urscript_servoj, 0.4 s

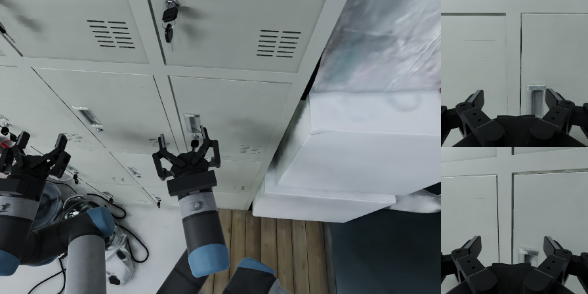R joints -300 -194 81 -67 48 0, 631 249 558, 95 31 0, 31 -95 -1, 85. L joints -153 -73 99 -205 -117 0, 612 585 533, 100 0 -1, 0 -100 1, 85. Camera 349 140 1120, 41 3 -91, 7 -100 0
servoj([-5.2352, -3.3894, 1.4182, -1.1678, 0.8363, 0.0017]) # right
rq_move(1) # right
servoj([-2.6753, -1.2786, 1.7272, -3.5839, -2.0342, -0.0022]) # left
rq_move(1) # left

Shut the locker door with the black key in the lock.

halt
